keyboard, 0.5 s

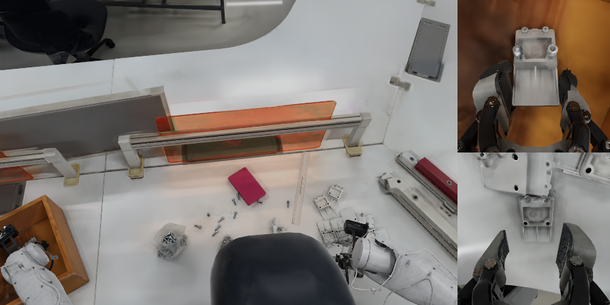R 354 1195 262, -3 99 15, 97 7 -25, 56. L -683 1220 320, -40 83 38, 68 -1 73, 49. Camera 1257, -2 87 50, 100 2 0

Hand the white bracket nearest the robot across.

R> d2 f13 w3 q1 L> a1 r1 z16
